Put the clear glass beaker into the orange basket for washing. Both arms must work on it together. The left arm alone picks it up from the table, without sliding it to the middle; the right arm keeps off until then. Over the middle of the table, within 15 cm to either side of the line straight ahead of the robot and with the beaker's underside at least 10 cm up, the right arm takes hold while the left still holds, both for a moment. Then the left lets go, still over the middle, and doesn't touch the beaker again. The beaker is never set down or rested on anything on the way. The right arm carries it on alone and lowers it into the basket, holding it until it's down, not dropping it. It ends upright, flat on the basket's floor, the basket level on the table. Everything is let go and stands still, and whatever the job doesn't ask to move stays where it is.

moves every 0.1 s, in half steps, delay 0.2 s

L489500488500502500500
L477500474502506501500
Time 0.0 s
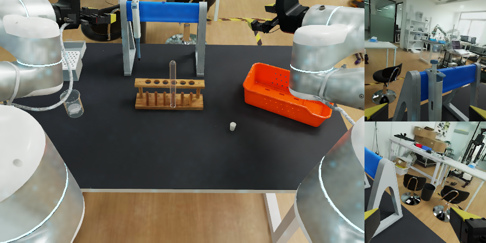C550 R565639478443535574573480566085e647595334 L444638472564534569577483438085e363589324

L449504452503508502500
L430506437502510504500
L404514415503514505500
L390520404505516507500
L375530403503514505500
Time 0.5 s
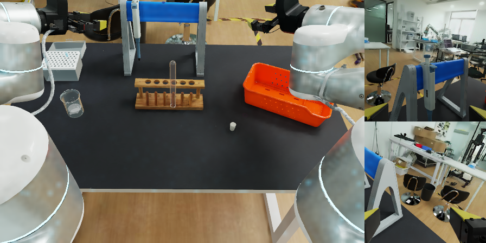C550 R565639478443535574573480566085e647595334 L436638460571534561568487428085e360586311

L373534406502514507500
L371542412502514507500
L369548413502514507500
L371558417502514507500
L372564420504514508500
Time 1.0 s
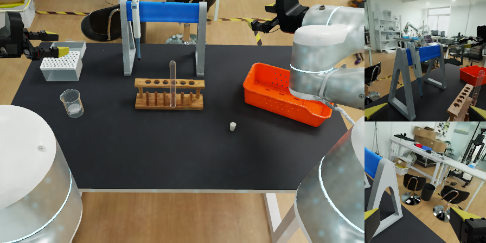C550 R565639478443535574573480566085e647595334 L412645436581534548553493416085e358580290

L384582427504514508500
L394598433502514507500
L428624450501512506500
L455638467501510506500
L493624484499508502500
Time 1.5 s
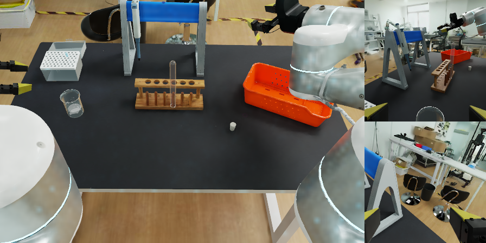C550 R565639478443535574573480566085e647595334 L388665418585537537540500408085e358584285

L508606499
L512570504
L512546504
L503524502
L500510500
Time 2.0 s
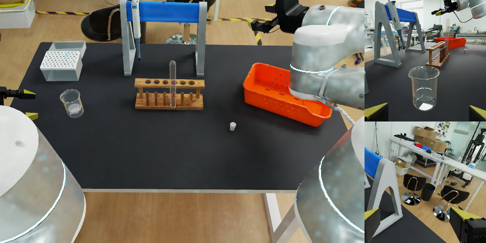C550 R565639478443535574573480566085e647595334 L390687417587537534536500407085e357596290

L498504499
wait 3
L514510508
L530518517
L562528529
L584534536
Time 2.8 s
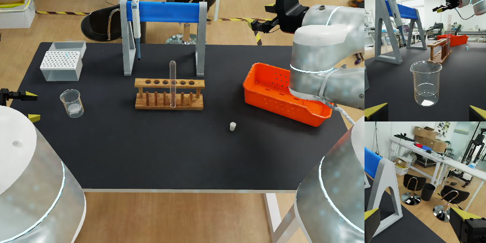C550 R565639478443535574573480566085e647595334 L392691419586538535537501407085e358600293

L595534538
L597534536
L582528529
L569522522
L547514515
